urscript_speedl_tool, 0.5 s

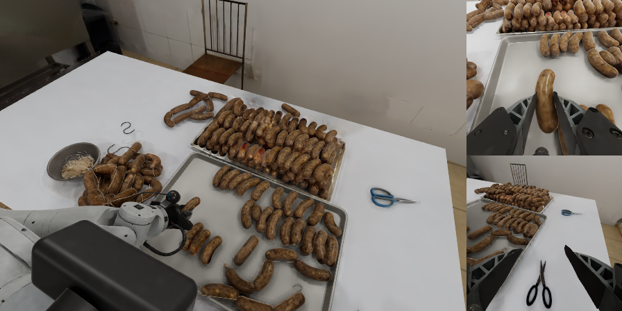R 356 602 32, 7 57 82, 100 -2 -7, 82. L -155 712 362, 31 76 56, 86 2 -50, 31. Camera 787, 0 77 64, 100 0 0

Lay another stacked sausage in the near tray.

speedl(in_tool([0.000, 0.000, 0.000, 0.00, 0.00, 0.00]), a=5) # right
rq_move(0) # right
speedl(in_tool([-0.106, 0.000, 0.019, -0.04, 0.00, -0.01]), a=5) # left
rq_move(168) # left
